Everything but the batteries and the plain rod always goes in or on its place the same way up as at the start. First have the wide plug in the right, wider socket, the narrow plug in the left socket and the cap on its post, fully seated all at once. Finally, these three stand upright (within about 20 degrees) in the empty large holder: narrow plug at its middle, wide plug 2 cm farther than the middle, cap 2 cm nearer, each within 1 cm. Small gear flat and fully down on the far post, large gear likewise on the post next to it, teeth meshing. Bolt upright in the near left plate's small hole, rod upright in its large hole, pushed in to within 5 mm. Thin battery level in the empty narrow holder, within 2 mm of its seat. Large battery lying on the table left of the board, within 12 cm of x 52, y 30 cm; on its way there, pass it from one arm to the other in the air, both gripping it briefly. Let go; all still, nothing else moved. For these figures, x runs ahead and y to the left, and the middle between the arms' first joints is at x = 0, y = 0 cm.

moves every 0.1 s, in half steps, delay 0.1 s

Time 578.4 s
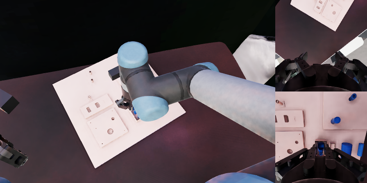C561 R493678334500600500585500553019 L425618279501600497587498451085

R500502500500500500508
R500500500500500500507
R500500500
hold
hold
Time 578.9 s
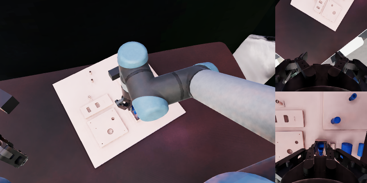C561 R493678334500600499585500553027 L425618279501600497587498451085

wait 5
R500492500
R500484500
R500474500
R499462503
R499464503
R498470505
R498478505
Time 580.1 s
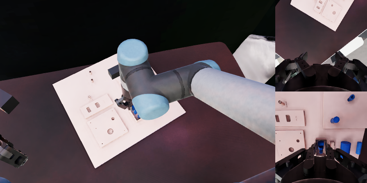C561 R493675334500600499585500553027 L425618279501600497587498451085

R498486505
R498490505
R497492503
R499492503
R499492503
R499492503
R499494503
R499494503
R499494503
R499496503
